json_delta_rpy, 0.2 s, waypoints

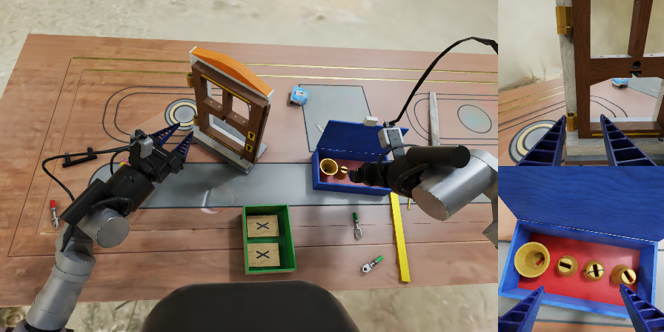R 426 -389 95, 54 3 -84, 8 -100 1, 85. L 523 86 137, 82 -58 3, -58 -82 0, 41. Camera 141 -7 723, 43 -10 -90, -5 -99 9

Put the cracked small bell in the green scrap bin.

{"right": {"position": {"x": 2.5, "y": -11.7, "z": -9.3}, "rotation": {"roll": -0.2, "pitch": 2.0, "yaw": 7.0}, "grip": 0.62}, "left": {"position": {"x": 0.0, "y": 0.0, "z": -0.2}, "rotation": {"roll": 0.0, "pitch": 0.1, "yaw": 0.0}, "grip": 0.40}}
